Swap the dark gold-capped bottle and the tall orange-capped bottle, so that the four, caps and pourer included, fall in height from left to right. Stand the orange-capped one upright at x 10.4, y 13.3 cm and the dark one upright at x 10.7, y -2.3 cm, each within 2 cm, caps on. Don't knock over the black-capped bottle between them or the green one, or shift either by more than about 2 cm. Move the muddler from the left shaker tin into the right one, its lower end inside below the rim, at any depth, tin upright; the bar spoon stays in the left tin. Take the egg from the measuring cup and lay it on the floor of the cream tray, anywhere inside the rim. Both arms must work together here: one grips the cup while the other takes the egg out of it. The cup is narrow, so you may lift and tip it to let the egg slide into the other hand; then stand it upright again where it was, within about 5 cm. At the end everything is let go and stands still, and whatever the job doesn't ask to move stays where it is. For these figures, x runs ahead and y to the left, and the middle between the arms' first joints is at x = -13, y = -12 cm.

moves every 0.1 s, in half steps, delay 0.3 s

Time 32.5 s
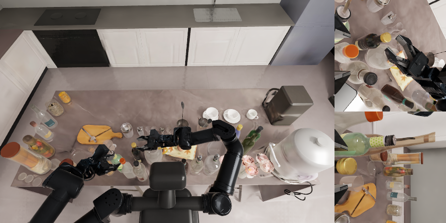C556 R445762362404529502502500600053e576712346 L426738327546577545570500429052e377708231

R492504499500500500460
R500500502500502500460
R500500500500500500472
R500500500500500500472
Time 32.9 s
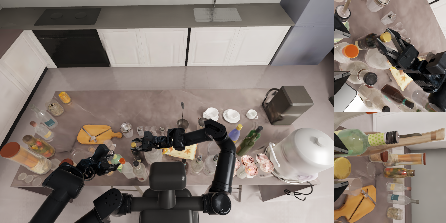C556 R438766361404529502502500600036e568715348 L426738327546577545570500429052e377708231

R500500500500500500472
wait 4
R502486498
R502472498
R505434494
R505398494
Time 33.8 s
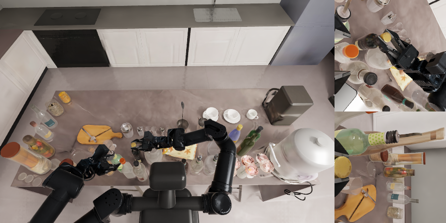C556 R438766361404529502502500600030e568714348 L426738327546577545570500429052e377708231

R507368493
R509360491
R509356489506500505490
R509358489506500505490e529440471
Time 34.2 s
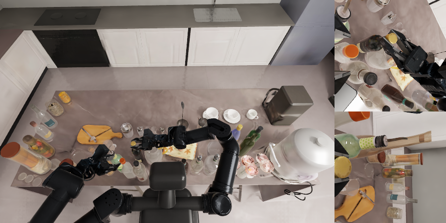C556 R439755359405531502502502600030e571707347 L426738327546577545570500429052e377708231

R522370486e535448469
R530378483
R557406474
R580426464
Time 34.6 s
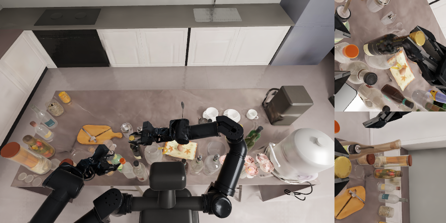C556 R442731357405531502503502600030e577695341 L426738327546577545570500429052e377708231

R583464454
R576486449502500502490
R554498459
R535496473
